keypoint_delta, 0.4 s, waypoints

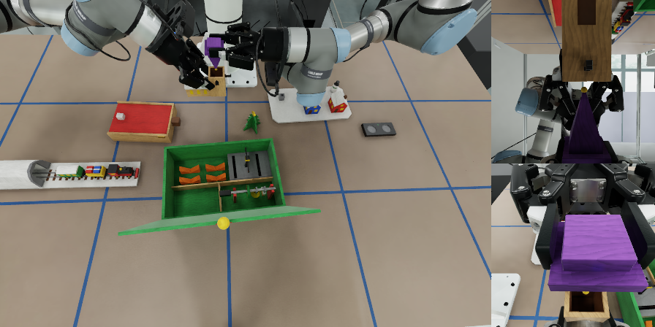R -78 461 471, 64 76 4, 5 1 -100, 45. L -59 355 471, -100 1 -5, 5 0 -100, 46. Camera 707, 4 91 42, 100 -5 0

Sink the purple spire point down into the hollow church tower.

R501499499500500462497500542 L501528501497499539502499460
